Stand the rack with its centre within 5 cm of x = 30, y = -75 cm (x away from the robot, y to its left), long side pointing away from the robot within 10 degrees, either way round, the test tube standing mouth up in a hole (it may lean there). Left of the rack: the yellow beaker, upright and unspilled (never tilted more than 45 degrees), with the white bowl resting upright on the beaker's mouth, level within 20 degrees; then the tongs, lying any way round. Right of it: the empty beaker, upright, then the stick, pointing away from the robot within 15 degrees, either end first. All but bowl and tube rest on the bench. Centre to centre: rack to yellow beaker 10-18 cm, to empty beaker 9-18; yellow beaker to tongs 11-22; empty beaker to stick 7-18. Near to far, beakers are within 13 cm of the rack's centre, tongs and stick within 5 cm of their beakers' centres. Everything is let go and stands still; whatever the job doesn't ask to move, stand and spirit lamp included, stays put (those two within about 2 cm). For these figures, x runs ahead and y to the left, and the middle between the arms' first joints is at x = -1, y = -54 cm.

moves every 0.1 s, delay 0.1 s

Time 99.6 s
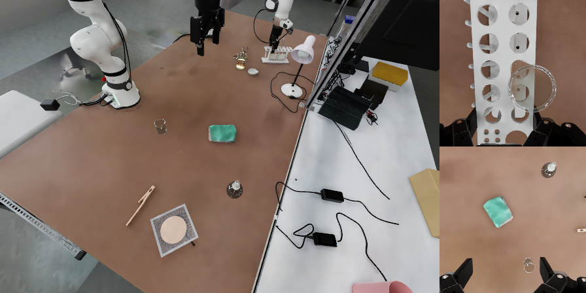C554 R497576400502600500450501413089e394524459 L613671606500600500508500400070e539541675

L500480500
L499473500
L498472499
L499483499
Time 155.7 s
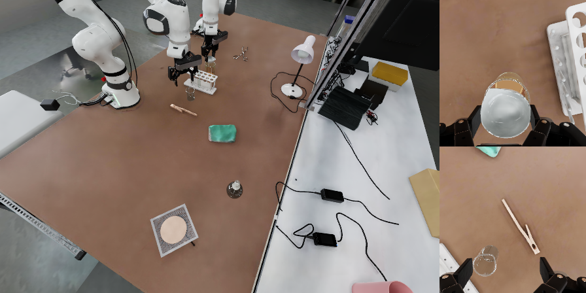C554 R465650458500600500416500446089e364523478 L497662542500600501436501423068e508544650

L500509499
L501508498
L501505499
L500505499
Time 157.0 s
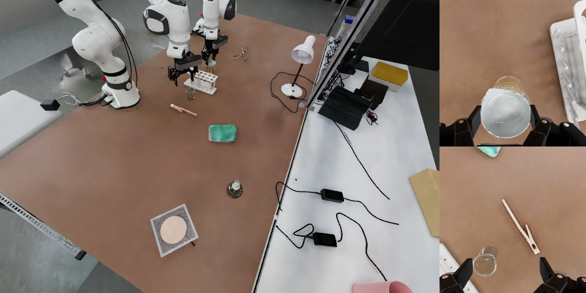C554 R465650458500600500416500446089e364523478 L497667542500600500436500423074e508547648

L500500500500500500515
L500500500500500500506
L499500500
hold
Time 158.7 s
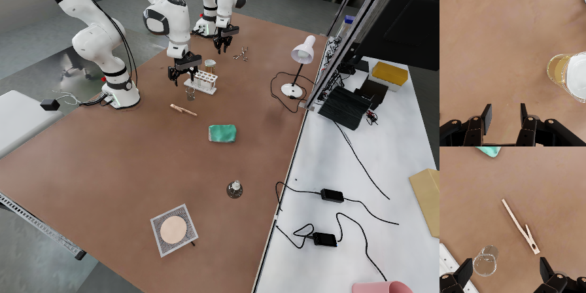C554 R465650458500600500416500446089e364523478 L518661569501600501415501448042e510531669

L518505527499511501500
L519506527499511500500
L518506527500511500500
L517506526500511501500
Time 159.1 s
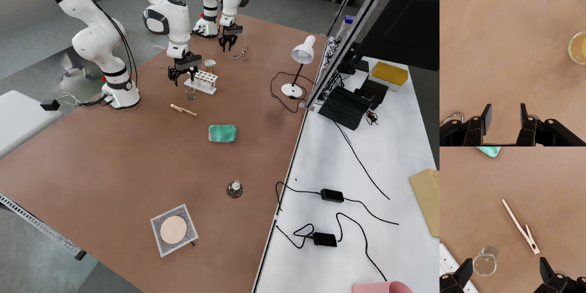C554 R465650458500600500416500446089e364523478 L526663580501600501407501462042e509527675

L519506527500511501500
L519507527499511500500
L518507527499511500500
L518507527499511500500
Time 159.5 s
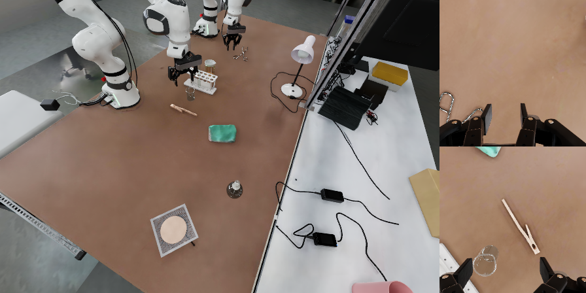C554 R465650458500600500416500446089e364523478 L535666592500600501402500478042e509525680

L519507527500511500500
L519507526500511500500
L519507526500511500500
L520507526499511500500
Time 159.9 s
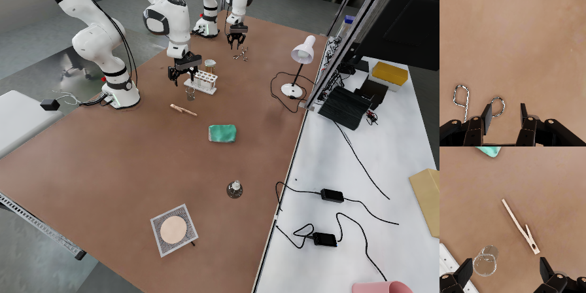C554 R465650458500600500416500446089e364523478 L544669604500600501400500496042e508524684

L519507527499511500500
L518507527500510501500
L519507527500510500500
L520507525499511500500
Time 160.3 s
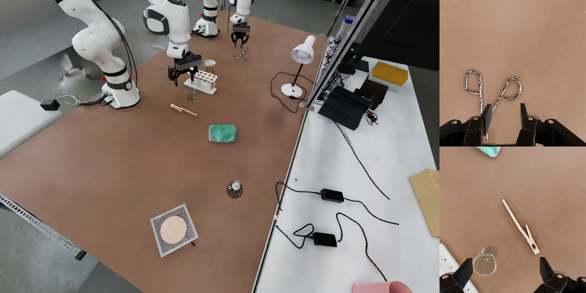C554 R465650458500600500416500446089e364523478 L552672616500600501401500512042e509523687

L518507525499511500500
L511504516500506500500
L509502512500504500500
L509502512500504500500
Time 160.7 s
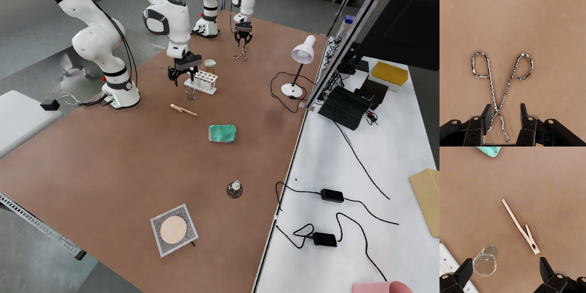C554 R465650458500600500416500446089e364523478 L558674623500600500403500523043e510523689

L512504516500504500500
L509503512500503500500
L504502507
L505501506
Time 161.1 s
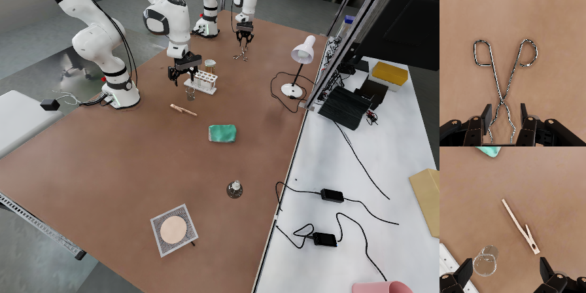C554 R465650458500600500416500446089e364523478 L562676629500600500403500526043e511523690

L505502507
L505502506500502500500
L504502505
L505501505
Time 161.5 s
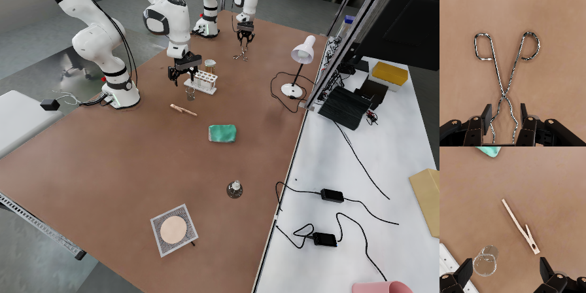C554 R465650458500600500416500446089e364523478 L564676631500600501404499527043e511523690

L504502505
L502502503
hold
hold
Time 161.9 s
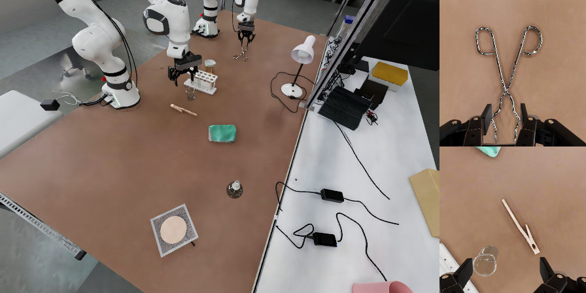C554 R465650458500600500416500446089e364523478 L565676633500600501404499527043e512523690

hold
L499509493
L498518487
L497526487
L500526492500501500500
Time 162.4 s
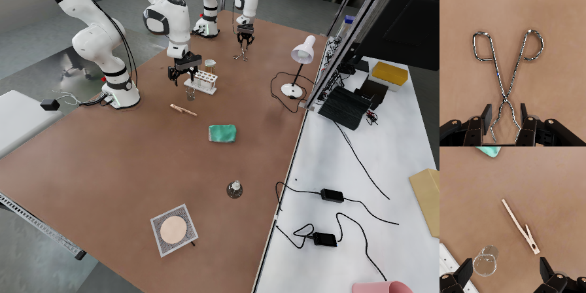C554 R465650458500600500416500446089e364523478 L564681630499600501404499528043e516525688

L502519499
L501514499
L500506499500500499460
L500502499500500499460
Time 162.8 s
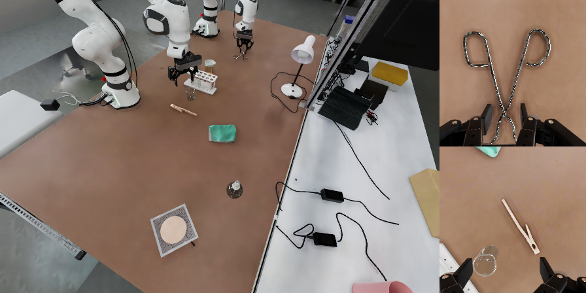C554 R465650458500600500416500446089e364523478 L564689629500600500404499528040e524529683

L501499500500499500460
L500499500500499500470
L500496500500500500480
L500494499500501500484
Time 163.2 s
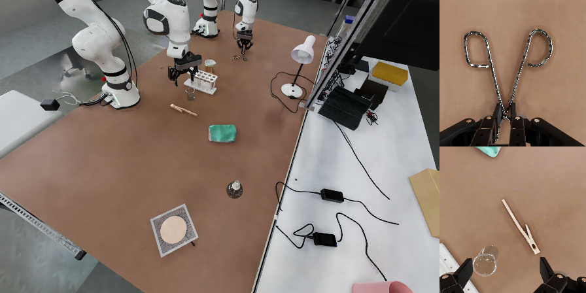C554 R465650458500600500416500446089e364523478 L564689628500600500404500528017e523529684

L500487500500500500484
L499482501500500500484
L499475501
L498472501
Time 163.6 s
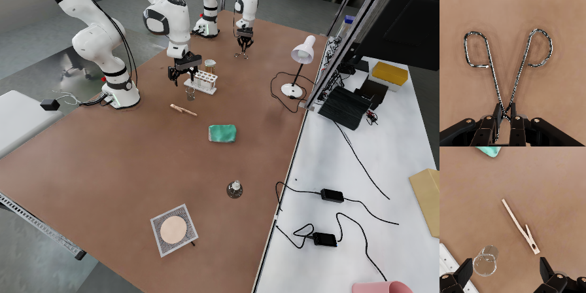C554 R465650458500600500416500446089e364523478 L564683628500600500404500529017e520527686

L499483501
L498495501
L499503500
hold
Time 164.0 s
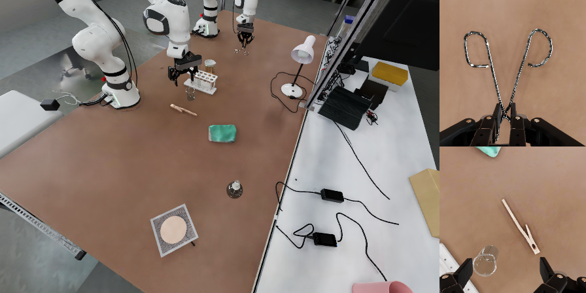C554 R465650458500600500416500446089e364523478 L564678629500600500404500529017e514524689

hold
hold
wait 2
L497489497
L494479494
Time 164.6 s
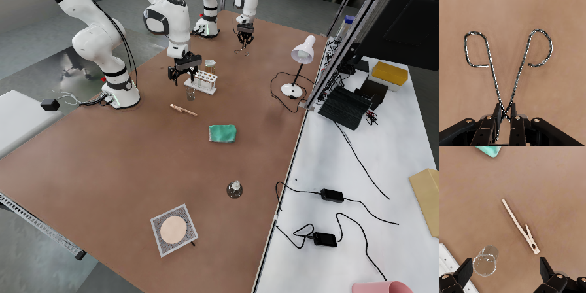C554 R465650458500600500416500446089e364523478 L564677628500600500404500528017e513524689

L486477486
L479485481
L476495476
L478497476
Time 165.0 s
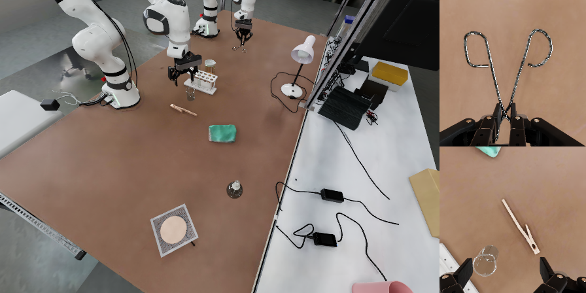C554 R465650458500600500416500446089e364523478 L556670621500600500404500529017e506522690

L478498476
L478500476
L478503476
L479504476
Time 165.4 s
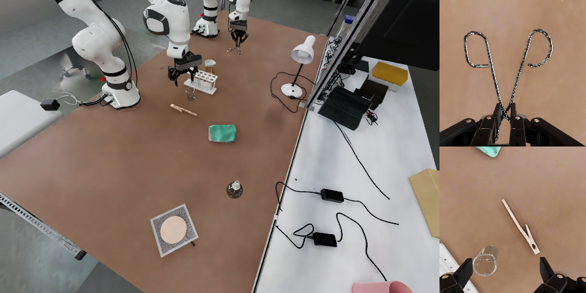C554 R465650458500600500416500446089e364523478 L547669611500600500404500529017e506523688

L478505475
L478505475
L478507476
L479508477
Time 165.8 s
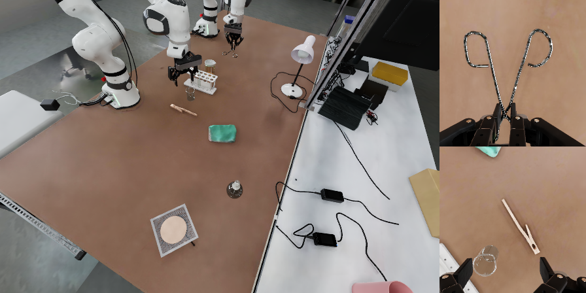C554 R465650458500600500416500446089e364523478 L537671601500600500404500529017e509525683

L479509476
L479510476
L479512476
L480513477
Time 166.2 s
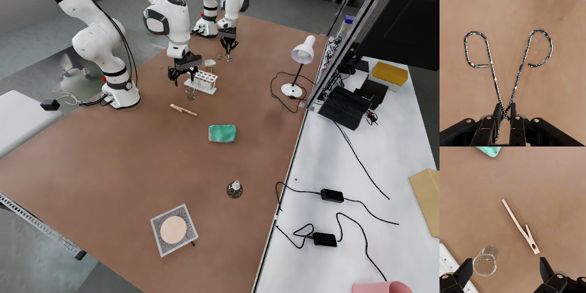C554 R465650458500600500416500446089e364523478 L529674593500600500404500529017e512527677

L483515479
L485516482
L490512487
L494512491
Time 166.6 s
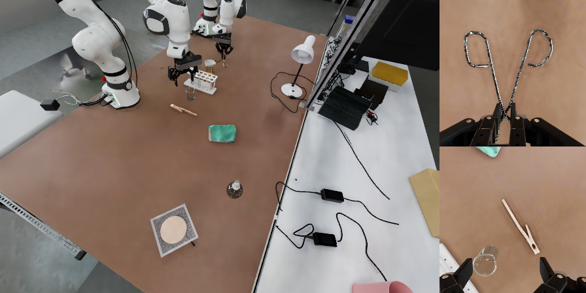C554 R465650458500600500416500446089e364523478 L521680585500600501404500529017e515532669

L497512494
L496514494
L496511494
L498507495
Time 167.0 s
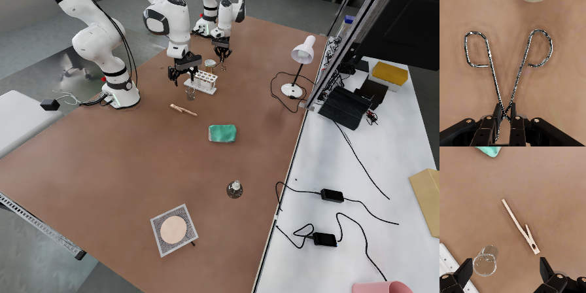C554 R465650458500600500416500446089e364523478 L519685582500600501404500529017e517535665

L499507498
L500509499
L500509499
L500508498
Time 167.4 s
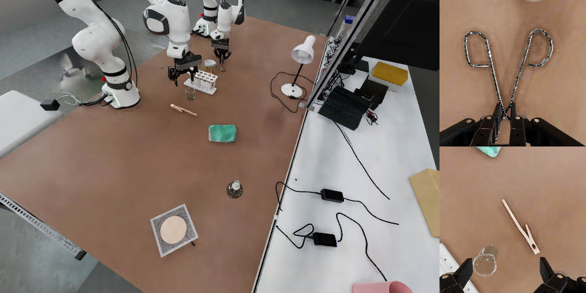C554 R465650458500600500416500446089e364523478 L519688582500600501404500529017e518536663

L500506499
L500504499
L500502499
hold
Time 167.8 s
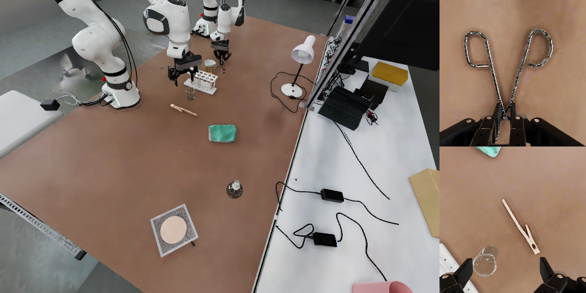C554 R465650458500600500416500446089e364523478 L519689582500600501404500529017e518537662

hold
L500501500500499500523
L500500500500499500523
L500500500500500500523
L500500500500500500514
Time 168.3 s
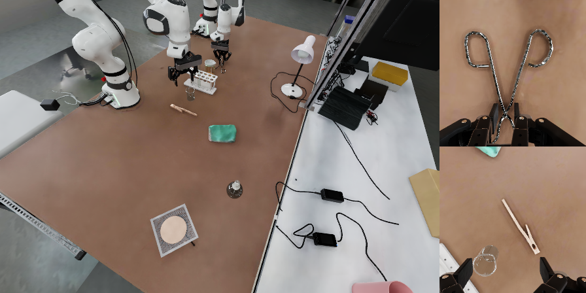C554 R465650458500600500416500446089e364523478 L519689582500600500404500528030e518537662

L500500500500500500505
hold
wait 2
L500488500
L500476500
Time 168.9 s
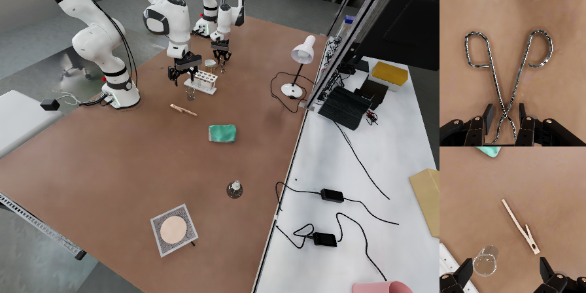C554 R465650458500600500416500446089e364523478 L519688581500600500404500528039e517536664

L500460502500500500540
L499454503501500500540
L499453503501500501540
L498453502501500501539
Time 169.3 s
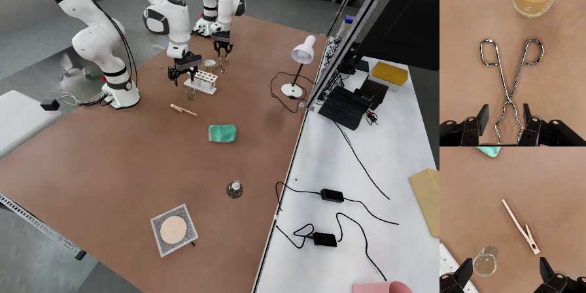C554 R465650458500600500416500446089e364523478 L519672581501600500404501528055e512530671

L499460502500500501530
L499465503501500500521
L499476502501501501512
L499480501
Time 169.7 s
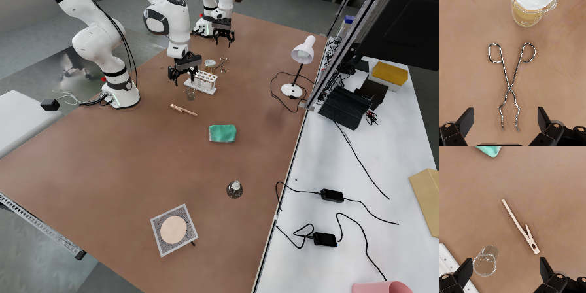C554 R465650458500600500416500446089e364523478 L519656581501600500404501528088e504524680

L500491501
L500497502
L499501501
hold
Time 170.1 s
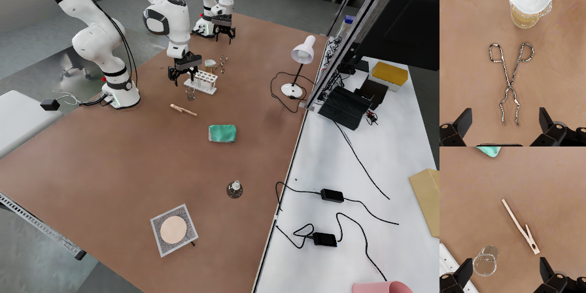C554 R465650458500600500416500446089e364523478 L519652581500600500404500528090e502524683

hold
hold
hold
hold
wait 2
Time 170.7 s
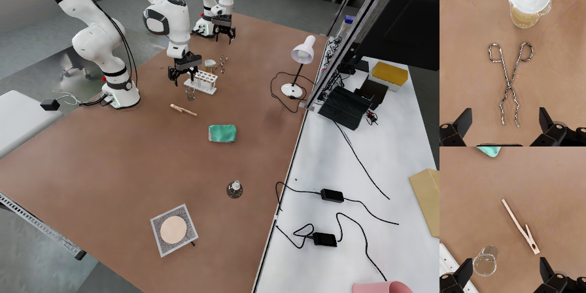C554 R465650458500600500416500446089e364523478 L519653581500600500404500528090e502524682

hold
hold
hold
hold
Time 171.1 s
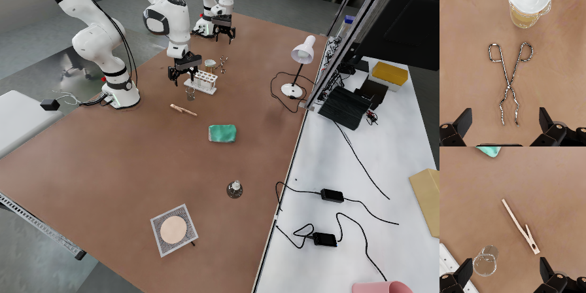C554 R465650458500600500416500446089e364523478 L519653581500600500404500528090e502524682

hold
hold
hold
hold
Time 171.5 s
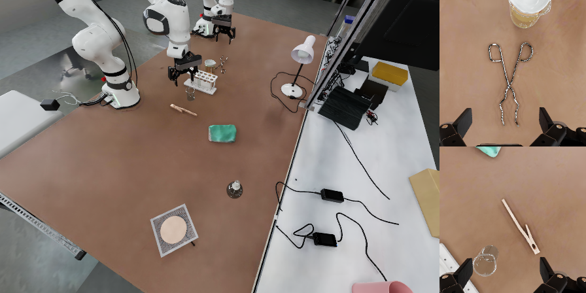C554 R465650458500600500416500446089e364523478 L519653581500600500404500528090e502524682

done
